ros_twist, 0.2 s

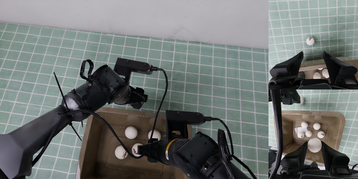R 222 -62 145, 14 20 -97, 11 -98 -18, 39. L 369 53 104, 25 -8 -96, -10 -99 6, 63. Camera 131 -9 753, 37 6 -93, 13 -99 -1

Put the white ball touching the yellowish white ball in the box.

right_twist: {linear: {x: 0.001, y: 0.028, z: -0.021}, angular: {x: 0.00, y: 0.05, z: -0.16}}
right_gripper: {position: 0.034}
left_twist: {linear: {x: 0.022, y: 0.008, z: -0.030}, angular: {x: 0.02, y: -0.03, z: 0.01}}
left_gripper: {position: 0.063}
